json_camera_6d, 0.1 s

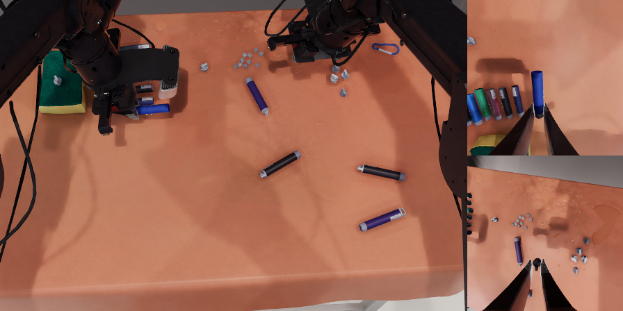R 105 -147 917, -30 22 93, 93 -16 34, 11. L -152 -68 903, 24 47 85, 0 87 -49, 13. Camera 850, 0 -42 -91
{"right": {"position": [0.105, -0.147, 0.917], "rotation": [-0.226, -0.961, 0.156, 0.928, -0.163, 0.336], "gripper": 0.011}, "left": {"position": [-0.152, -0.068, 0.903], "rotation": [0.970, -0.115, -0.212, -0.002, 0.874, -0.485], "gripper": 0.013}}

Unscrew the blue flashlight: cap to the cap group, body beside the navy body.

{"right": {"position": [0.146, -0.162, 0.946], "rotation": [-0.261, -0.921, 0.290, 0.963, -0.229, 0.142], "gripper": 0.000}, "left": {"position": [-0.180, -0.077, 0.917], "rotation": [0.988, -0.146, -0.043, 0.113, 0.893, -0.435], "gripper": 0.000}}
